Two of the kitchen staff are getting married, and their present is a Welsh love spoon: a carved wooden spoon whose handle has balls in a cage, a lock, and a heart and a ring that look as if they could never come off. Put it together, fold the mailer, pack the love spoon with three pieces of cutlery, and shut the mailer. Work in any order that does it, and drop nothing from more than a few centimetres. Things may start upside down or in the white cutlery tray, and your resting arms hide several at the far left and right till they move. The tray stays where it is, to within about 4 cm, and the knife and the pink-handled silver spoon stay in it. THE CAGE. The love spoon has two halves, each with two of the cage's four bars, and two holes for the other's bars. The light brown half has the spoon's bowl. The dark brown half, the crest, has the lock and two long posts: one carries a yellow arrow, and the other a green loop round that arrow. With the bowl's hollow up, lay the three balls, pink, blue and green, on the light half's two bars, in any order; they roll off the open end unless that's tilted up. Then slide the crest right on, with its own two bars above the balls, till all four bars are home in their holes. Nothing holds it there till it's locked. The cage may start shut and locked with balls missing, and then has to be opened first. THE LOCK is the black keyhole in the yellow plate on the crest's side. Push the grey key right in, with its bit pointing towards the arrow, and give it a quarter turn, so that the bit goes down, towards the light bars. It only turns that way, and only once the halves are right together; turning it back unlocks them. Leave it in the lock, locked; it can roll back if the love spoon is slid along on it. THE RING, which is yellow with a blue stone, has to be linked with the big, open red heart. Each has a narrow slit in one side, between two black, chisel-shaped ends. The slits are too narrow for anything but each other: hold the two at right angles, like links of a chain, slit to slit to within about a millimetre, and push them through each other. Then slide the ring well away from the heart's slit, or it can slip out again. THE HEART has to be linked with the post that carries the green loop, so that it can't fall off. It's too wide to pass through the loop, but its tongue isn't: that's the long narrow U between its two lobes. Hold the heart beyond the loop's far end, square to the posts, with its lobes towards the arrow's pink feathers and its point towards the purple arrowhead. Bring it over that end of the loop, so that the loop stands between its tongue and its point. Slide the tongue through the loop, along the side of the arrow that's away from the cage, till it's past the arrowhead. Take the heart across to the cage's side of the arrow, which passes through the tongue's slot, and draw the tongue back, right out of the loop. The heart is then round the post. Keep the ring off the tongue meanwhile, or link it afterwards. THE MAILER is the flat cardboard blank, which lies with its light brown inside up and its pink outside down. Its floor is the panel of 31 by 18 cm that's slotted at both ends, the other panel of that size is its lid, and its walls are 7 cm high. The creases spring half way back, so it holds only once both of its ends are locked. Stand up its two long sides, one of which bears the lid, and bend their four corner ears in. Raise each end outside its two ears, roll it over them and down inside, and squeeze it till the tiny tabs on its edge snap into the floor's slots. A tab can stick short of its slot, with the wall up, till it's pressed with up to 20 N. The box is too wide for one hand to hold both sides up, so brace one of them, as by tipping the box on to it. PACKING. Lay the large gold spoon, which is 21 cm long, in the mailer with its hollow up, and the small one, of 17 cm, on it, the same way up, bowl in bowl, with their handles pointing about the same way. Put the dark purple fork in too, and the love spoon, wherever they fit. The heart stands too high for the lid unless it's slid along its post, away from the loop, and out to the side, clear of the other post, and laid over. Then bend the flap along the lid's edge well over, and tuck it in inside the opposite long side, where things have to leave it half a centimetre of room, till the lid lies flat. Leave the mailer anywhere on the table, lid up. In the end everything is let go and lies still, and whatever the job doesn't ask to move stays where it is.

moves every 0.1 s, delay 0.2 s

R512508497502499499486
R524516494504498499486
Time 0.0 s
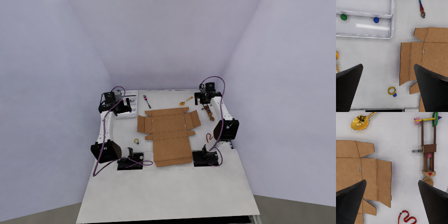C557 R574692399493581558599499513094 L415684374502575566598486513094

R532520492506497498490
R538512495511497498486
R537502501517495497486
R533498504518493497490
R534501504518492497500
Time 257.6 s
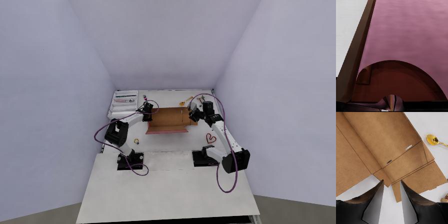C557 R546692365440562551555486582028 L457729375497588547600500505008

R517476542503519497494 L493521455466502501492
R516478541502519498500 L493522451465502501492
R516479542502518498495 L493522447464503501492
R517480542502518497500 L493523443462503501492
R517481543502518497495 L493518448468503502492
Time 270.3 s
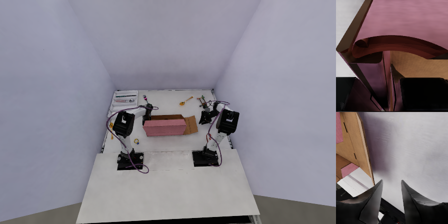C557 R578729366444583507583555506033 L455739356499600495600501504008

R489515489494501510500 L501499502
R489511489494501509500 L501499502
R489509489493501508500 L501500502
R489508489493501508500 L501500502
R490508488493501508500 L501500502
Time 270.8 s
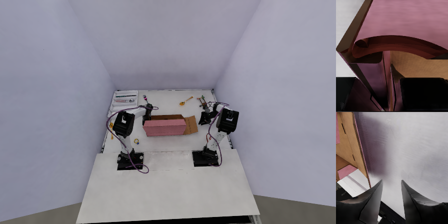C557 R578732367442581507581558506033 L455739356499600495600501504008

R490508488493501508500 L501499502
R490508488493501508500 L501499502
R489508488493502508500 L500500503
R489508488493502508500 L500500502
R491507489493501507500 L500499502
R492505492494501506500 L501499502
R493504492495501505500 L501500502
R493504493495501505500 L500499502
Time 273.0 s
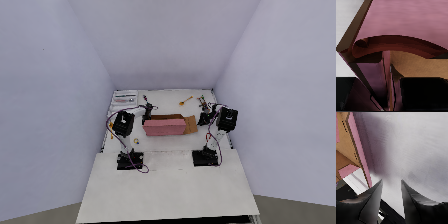C557 R576734365437578505578563503033 L455739356499600495600501505008

R463479494499499502528 L501499502
R462464500501500501521 L501500502
R464458505504501500529 L500500502
R463460503502503500516 L500500502
R459470501500503501522 L500499502
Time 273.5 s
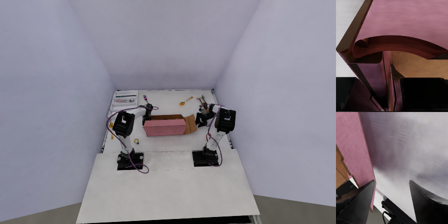C557 R567730362436577501577564503065 L455739356499600495600501505008

R457479499499503501512 L500499502
R460489499499503501508 L500500502
R464497500500503502500 L500500502
R463498502501503502500 L500500502
R460497503502503503500 L500500502
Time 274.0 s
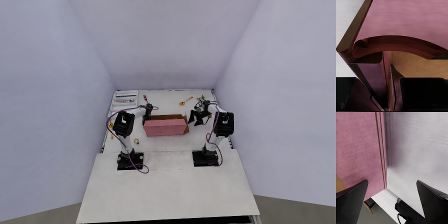C557 R554723362437578500577563503088 L455739356499600495600501505008

R454493504504503503500 L500500502
R454489505505503504500 L500500502
R463488506505503504500 L501499502
R469487507505504506500 L501500502
R474488507505504507500 L501500502
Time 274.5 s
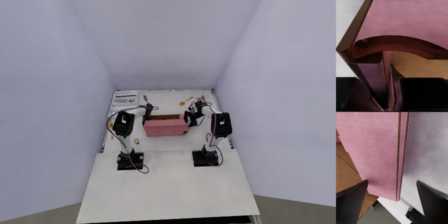C557 R540724360435576498576565501088 L455739356499600495600501505008

R476488506505504507500 L501500502
R480487506505502506500 L501499502
R479484505506502507500 L501499502
R478483505506501508500 L501499502
R477483505506500509500 L502499502
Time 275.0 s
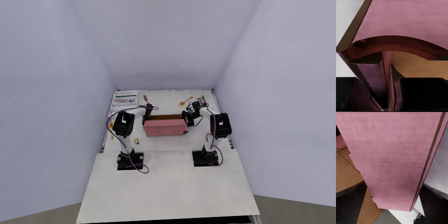C557 R534724360433574500574567498089 L454739356498600495600502505008

R476482505506500509500 L502499502
R476482504506500510500 L502499502
R475482504506499510500 L502499502
R477481504507499510500 L502499502
R480482503506499509500 L502499501
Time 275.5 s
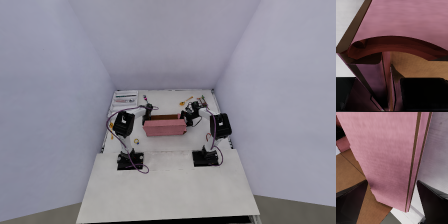C557 R531724360432573502573568496089 L454739356498600495600502505008

R482482503506498508500 L502499501
R484483503506498508500 L502499501
R484483503506498508500 L502499501
R484483503506498508500 L502499501
R484483503506498508500 L502499501
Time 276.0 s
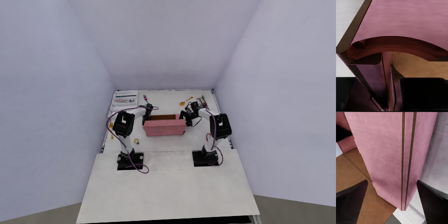C557 R530723360431572503572569496089 L454739356498600495600502505008

R484483503506498508500 L502499501
R484483503506498508500 L502499501
R485484503506498507500
R489486504505499506500
R492488504503499505500 L502499501
R492490503502499505500 L503500501
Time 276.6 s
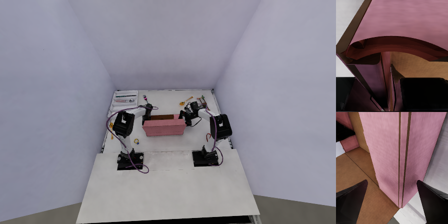C557 R528722360429570504570571499089 L454739356498600495600502505008

R492490503502499505500 L503500500
R494491504502498504500 L503499500
R495492506503497504500 L503500500
R497494506503497502484 L503500500
R498497506502496499484 L503500500
R499498507502496497473 L503500500
R498499508501497495483 L505500501
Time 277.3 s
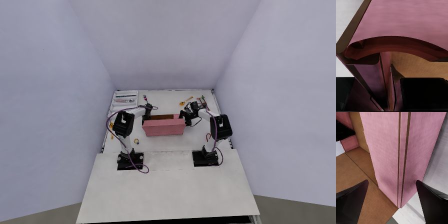C557 R528722360429571504571571500081 L453739356498600495600502505008

R497501509500497489481 L504500501
R495502509499496485490 L504500501
R495503508499496480487 L504500501
R495504508498496478491 L504500501
R496505507498496476489 L505500501
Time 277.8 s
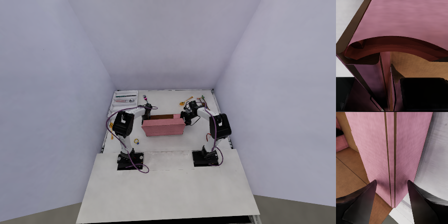C557 R529724360439579501579561501054 L453738356499600494600501505008

R497505507497497475492 L505500501
R498506507497499474492 L505500501
R499506507497500474494 L506500501
R500506507497501473493 L506501501
R502506507497501473494 L507501501
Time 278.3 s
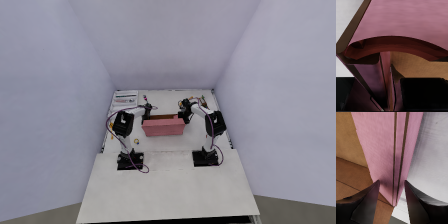C557 R529725360465594495593535506043 L453738356498600494600502505008

R504506507498501475490 L507500501
R506506507499501477492 L507500501
R508506507500502483485 L508500501
R509505508501502488489 L508501501
R510506508502502492492 L508500501
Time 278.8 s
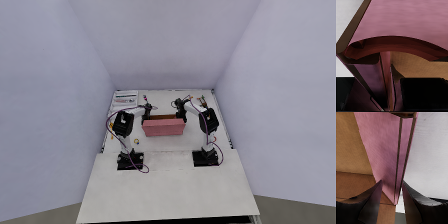C557 R530727360492599490599509507033 L452738356497600494600503505008

R509507508502501494500 L508500501
R509510508502501494516 L508500501
R510514508502501494516 L508500501
R511520507501501494518 L508500501
R513525506501500493506 L504500501
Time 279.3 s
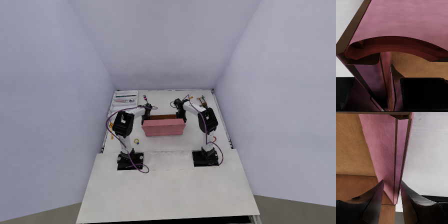C557 R530727361495599490600506506035 L453739356498600495600503505008

R513527506501500493500 L503500500
R514528505501500492500
R514528506500500492500
R514528506500500492500
R513528506500500492500
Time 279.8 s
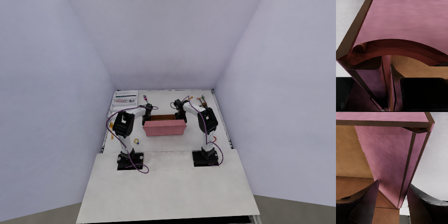C557 R530730361494599492600507505047 L454739356498600496600502505008

R513525505500500493500
R513522506501500493500
R513521506501500493500
R512520506500500493500
R512519505500500493500
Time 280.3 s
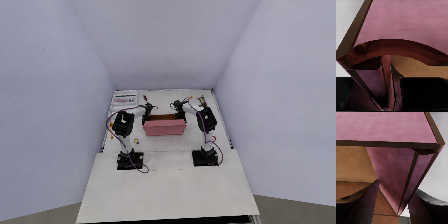C557 R530734361494599491600506505047 L454739356498600496600502505008

R512518505500500493500
R512517506500500493500
R513516506500500493460
R514515506500500493460
R512515506501500494465
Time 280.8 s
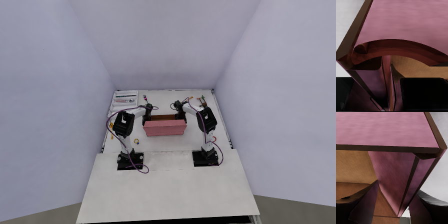C557 R531734361495599491600505505042 L454739356498600496600502505008

R502514507502499498488 L504500501
R501514507502500498489 L504500501
R501514507502500498489 L504500501
R501514507 L504500501
R501514507 L504500501
R501514507 L504500501
R501514507 L504500501
R501514507502500498514 L503500501
R501514507502500498510 L502500501
R501514507502500498530 L502500500
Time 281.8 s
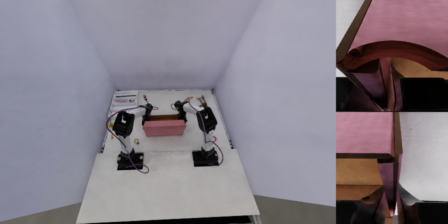C557 R534734360499600490600501505012 L453739356497600495600504505008

R505513506501499496520 L500500500500500500492
R506512503501500496517 L499500500
R511508498500500494500 L495500500
R511504496500500494500 L495501501
R512502495500500494500 L495501501
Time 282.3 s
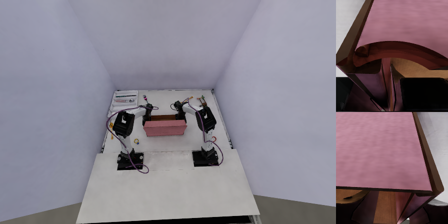C557 R531737362495600492600505505044 L455739356499600495600501505008

R512500495500500494500 L495501501
R512499495500500494500 L494501501
R512498496500500494500 L494501501
R512497496500499494500 L494501500
R511496496500499494500 L494501500
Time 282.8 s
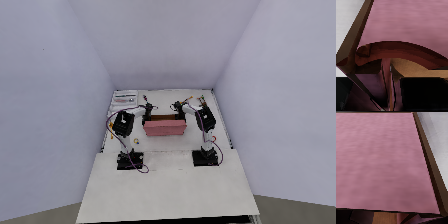C557 R531739362495600493600505504045 L455739356499600495600501505008

R511496496500499494500 L494501500
R513495496500499494460 L494500500
R514494496499499494460 L494500500
R511493497500500496468 L496501500
R503492500500500499493
R503492500500500499493
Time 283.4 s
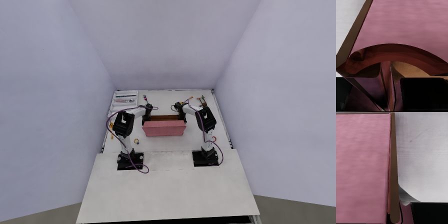C557 R534739361500600492600500504008 L453738356497600494600504504008

R503492500500500499493
R503492500
R503493500
R503493500
R503493500
R503493500
R503493500
R502493500
R502493500
R502493501
R502493501
R502493501
R501493501
R501493501
R501493501
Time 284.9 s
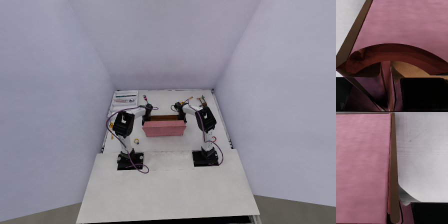C557 R534739361500600492600500504009 L453739356497600494600503504008

R501494501
R500494501
R500495501
R500495501
R500496501
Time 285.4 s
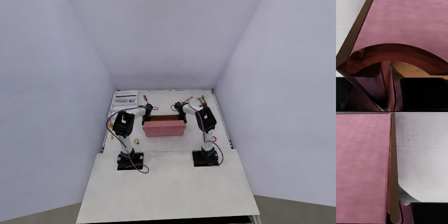C557 R534739361501600492600499504009 L454739356498600495600502504008

R499496501
R500496501
R500496501501500501514
R500496501501500501508 L499500500
R499496501501500501522
R502498501501499499513 L497500496
R503499501501500499510 L497500496
R505501501501499497500 L497500496
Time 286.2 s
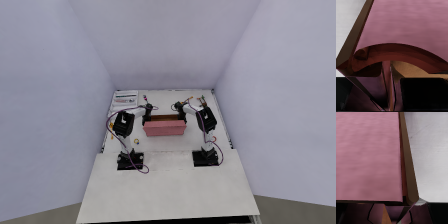C557 R533738361498600492600502504025 L454739357499600496600501505008

R506501501501499496500 L497500496
R507502502501499496500 L496500496
R506487502502499496500 L496500496
R504472502503499496500 L496500496
R504471501503499496500 L497500496
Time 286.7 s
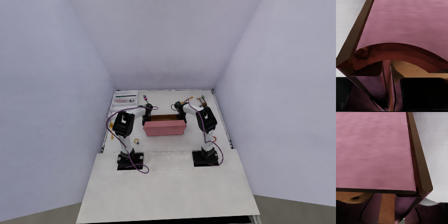C557 R532737361497600492600504504030 L455739357499600496600501505008

R503463500503499496500 L497500496
R502461498503500496500 L496500496
R502469498501500496500 L496499496
R501466493501500500500 L496500496
R499464488501500504500 L496499496
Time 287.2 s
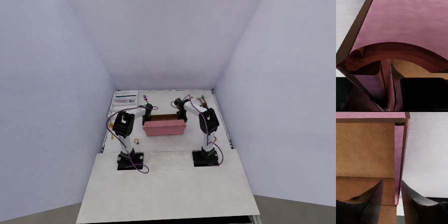C557 R532725362497600495600503504031 L455739357499600496600501506008

R498471488501499504500 L496500496
R496467484501499510500 L496500495
R497469479500500512500 L495500495
R501480481498500509500 L495500495
R503481475498500510500 L495500495
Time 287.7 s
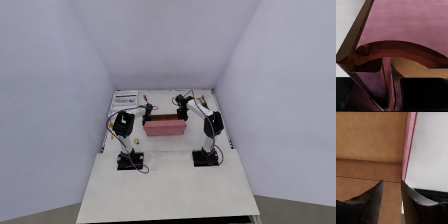C557 R529711360486599500599514505031 L455739357499600497600501506008

R503483471497500510500 L495500495
R505492475496500507500 L495500495
R506496470497501504500 L496500495
R507504464496501501500 L496500495
R508511468495501498500 L497499495
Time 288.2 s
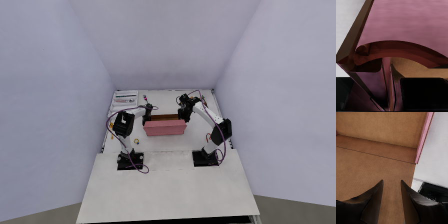C557 R526699351468595501595532507031 L455739357499600497600501506008

R506511467497501497500 L497499495
R505511465498501496500 L497499495
R507514469497501495500 L496499495
R512511495500502493500 L496499495498501501526
R517509524504504492500 L496500496498501501526
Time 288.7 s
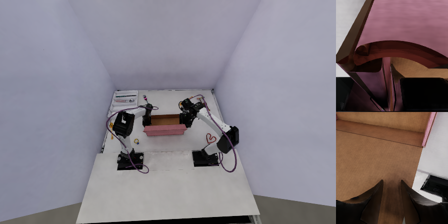C557 R527697337464593499593536506031 L455739357499600497600501505008

R520512537504505490500 L497500497498501500524
R521511539505504489500 L497484498
R520512535505502489500 L497469498
R517513523504500490500 L497469498
R517513521504500490500 L499462502
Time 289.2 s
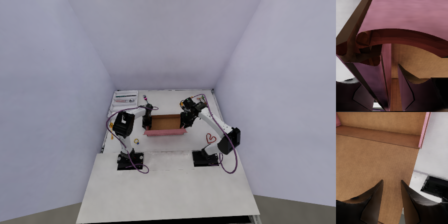C557 R529696342465593505594535504031 L455738356499600496600501505033

R516513521503501490500 L499464502
R516512523503501490500 L498465500
R515513521502501491500 L497473499
R515514518502501491500 L497475498
R515514516502501491500 L497477498
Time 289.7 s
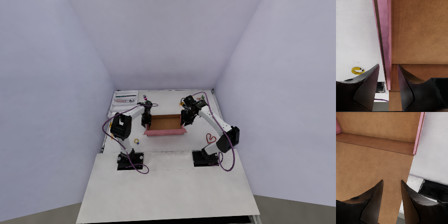C557 R530695347466594508594533505031 L455728356499600497600501505033

R514513517502501491500 L498477500
R513513517502501491500 L498478501
R513513517502501491500 L498480501
R513514516501501491500 L498481501
R514514517502501492500 L498481502
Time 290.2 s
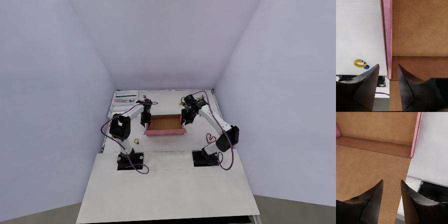C557 R531695349467594510595532505031 L455722356499600495600501505033

R514513517502501492500 L498481502
R513514515501501492500 L498484502
R512514514501501492500 L498487501
R511514513501500492500 L498489502
R512514513501500492500 L499490502
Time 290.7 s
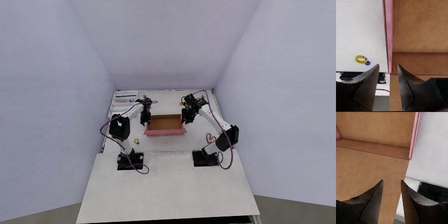C557 R532695350468594511595532505031 L455719355499600495600501505033

R511514513501501492500 L499490503
R511514513501501492500 L499490503
R511514513501501492500 L499490504
R511514512501501492500 L499491504
R511514512501501492500 L499491504
R511514512501501492500 L499491504
R511513512501501493500 L499491504
R511513512501501493500 L499491504
R510512511501501493500 L499491504
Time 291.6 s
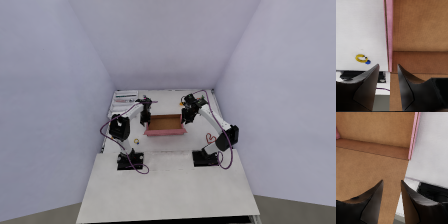C557 R532695350469594511595531505031 L454719355499600494600502505033

R508510510501501494500 L499491504
R508510510501500495500 L500492503
R507509509501500495500 L499495501
R507509509501500495500 L498498499
R507509509501501495500 L498499499
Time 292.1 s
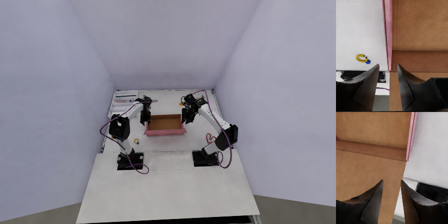C557 R533696351471595511596529505031 L455717356499600496600501505033

R507509509501501495500
R507509509501501495500
R507509509501501495500
R507509509501501495500
R506507508501500496500
R505505506
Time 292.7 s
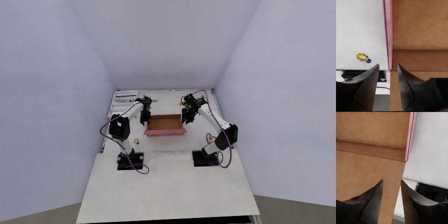C557 R533697351472595511596528505031 L455717356499600495600501504033

R503501504
R501500502
hold
hold
hold
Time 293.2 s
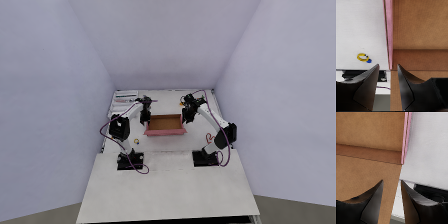C557 R535698353474596512597525505031 L454716356499600495600501504033

hold
R502503512503504498500 L499498515505497501500
R504505523506508495500 L498496531509495502500
R505508532508511493500 L497495544513493503500
R506508537510513493500 L495499550514492505493
R506508538511515492500 L494507551513491506493
R507507539511516492500 L495511553513490506494
R507506540512516492495 L495511556515489506495
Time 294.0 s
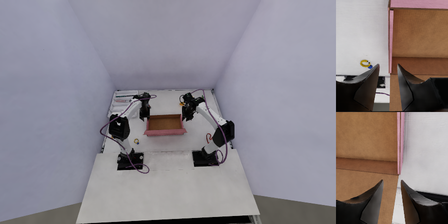C557 R536701361482596520598519500031 L453711366498600508600501508030

R507507541512516493495 L495510558516489505500
R507507540512516493500 L496510559517489505500
R508506541513516492500 L495511560517489505500
R508506541513517492500 L496512561517489505500
R508505541513517492500 L495512561518489504500
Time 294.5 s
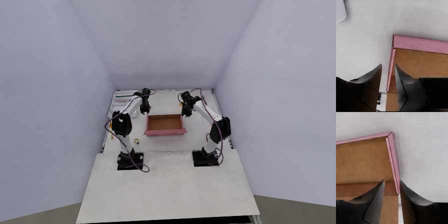C557 R537705374495594533599510487026 L451711383491597523598505517023

R508505541513517492500 L495512562518488504500
R508504541513516492500 L495512562519488504500
R508504540514516492500 L496512563519488504500
R509504539514516492500 L496513563519488504500
R509504539514517492500 L495514564519488504500
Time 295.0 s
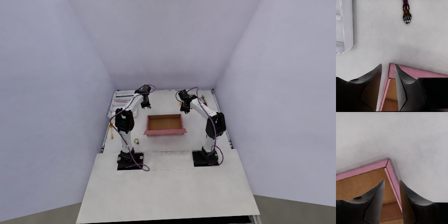C557 R539708388509590544596503472026 L449713402484591538596505527023

R508503539514516492500 L494514563520488504500
R508503540514516492500 L493515563520488504500
R509503539514516491500 L494515562520488504500
R509503538514516491500 L495514563520488504500
R510503541515518490500 L495515550516490503500
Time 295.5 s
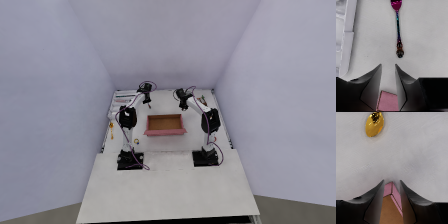C557 R541712402525582552591500458026 L447716420476582552593504537023

R511504544516519490500 L495517537512492502500
R510502535514516491500 L495514523509494501500
R512503535514517491500 L496513521508495500500
R514502536514518490500 L496516520507495500500
R512498532513516491500 L497517518506496500500
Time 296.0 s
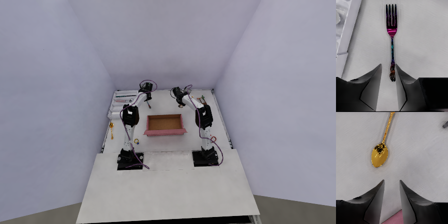C557 R542716417541571557582498443026 L446719432470575559590503543023

R515503528511516490500 L497521517505496501500
R518505521509516489500 L497520517505496501500
R517502523509516489500 L498519517505496501500
R516502515507513490500 L498517515505496500500
R518505506504510492500 L498513514505496500500
